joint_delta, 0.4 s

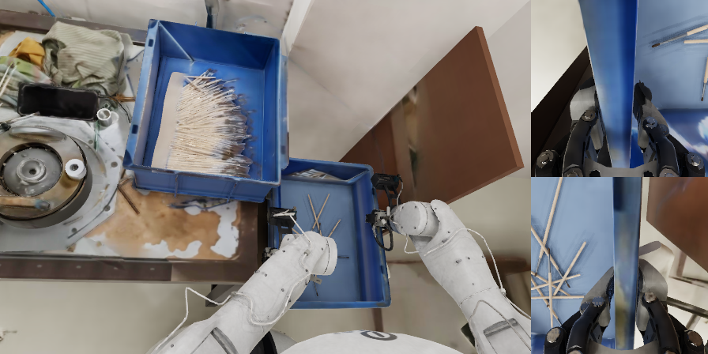R joints -63 -55 57 -64 -43 8 52, 443 -344 -114, 29 5 -96, 1 -100 -5, 13. L joints 65 -107 -44 -53 74 42 -61, 315 -56 -117, 14 1 -99, -4 -100 -1, 18. Camera 132 208 850, 39 -22 -89, -1 -97 24

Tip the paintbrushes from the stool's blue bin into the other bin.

R481565525352509561575487 L503548541348549543378482
